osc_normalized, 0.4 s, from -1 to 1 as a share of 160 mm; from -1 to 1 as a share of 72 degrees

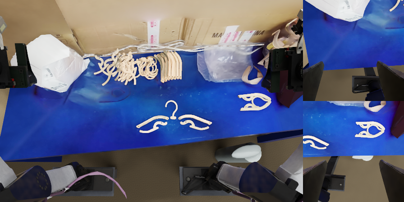R 265 -358 295, 48 4 -88, 10 -99 1, 87. L 271 344 299, 48 1 -88, 1 -100 -1, 87. Camera 56 -13 811, 28 0 -96, 0 -100 0

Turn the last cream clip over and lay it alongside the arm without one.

[0.018, -0.051, -0.044, -0.008, 0.036, -0.001, -1.00, 0.000, 0.000, 0.000, 0.000, 0.000, 0.000, -1.00]
